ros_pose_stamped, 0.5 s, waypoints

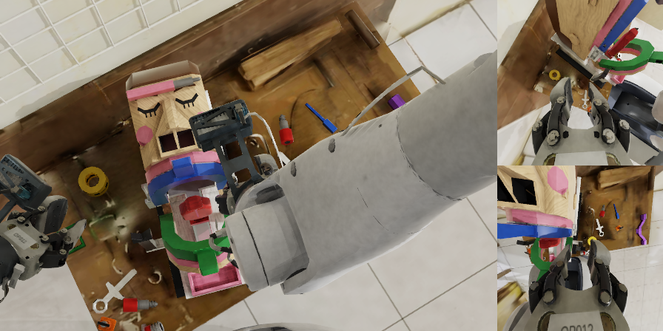R 374 -50 268, 48 3 -88, 11 -99 3, 31. L 389 190 234, 38 -66 -65, -77 -61 17, 28. Camera 175 1 1114, 25 -6 -97, -25 -97 0
right_pose: {position: {x: 0.3742, y: -0.0498, z: 0.2678}, orientation: {x: 0.967, y: 0.058, z: 0.248, w: 0.000}}
right_gripper: {position: 0.0314}
left_pose: {position: {x: 0.3887, y: 0.1902, z: 0.2341}, orientation: {x: 0.833, y: -0.362, z: 0.337, w: 0.248}}
left_gripper: {position: 0.0280}

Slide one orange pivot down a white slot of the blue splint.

right_pose: {position: {x: 0.3953, y: -0.1205, z: 0.2674}, orientation: {x: 0.968, y: 0.078, z: 0.240, w: -0.005}}
right_gripper: {position: 0.0323}
left_pose: {position: {x: 0.3796, y: 0.2027, z: 0.2264}, orientation: {x: 0.897, y: -0.245, z: 0.306, w: 0.203}}
left_gripper: {position: 0.0279}
